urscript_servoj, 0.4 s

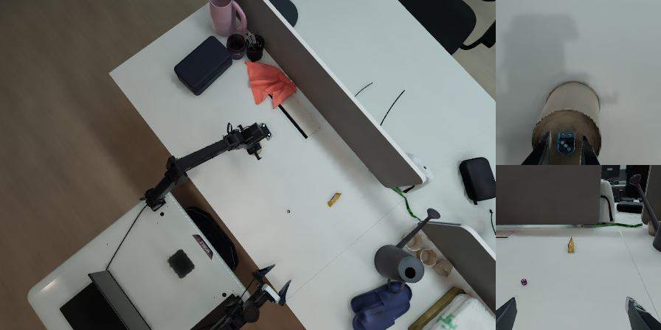R joints 1 1 1 0 -5 2, 246 -288 156, 100 9 -4, 9 -100 -4, 88. L joints -11 128 125 -63 -1 0, 520 209 108, 35 -7 -94, -18 -98 0, 25. Camera 313 4 1383, 9 11 -99, 77 -64 0
servoj([0.0137, 0.0112, 0.0187, -0.0039, -0.0800, 0.0431]) # right
rq_move(0) # right
servoj([-0.1854, 2.2320, 2.1760, -1.1058, -0.0118, 0.0055]) # left
rq_move(183) # left

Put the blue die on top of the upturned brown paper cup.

servoj([-0.1863, 2.2095, 2.2665, -1.2135, -0.0137, 0.0057]) # left
rq_move(140) # left
